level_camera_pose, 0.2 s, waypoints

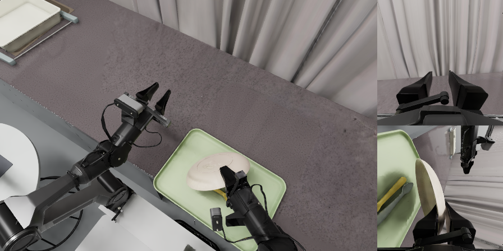R 98 637 189, -39 33 86, -12 -94 31, 11. L -78 577 410, 55 -10 83, 83 8 -55, 37. Camera 802, 0 89 46, 100 0 0
R524659297461533586488406531011 L480644353555490583583508445037

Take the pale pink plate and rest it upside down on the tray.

R524661298461534585487406532000 L480644353555490583583508445038
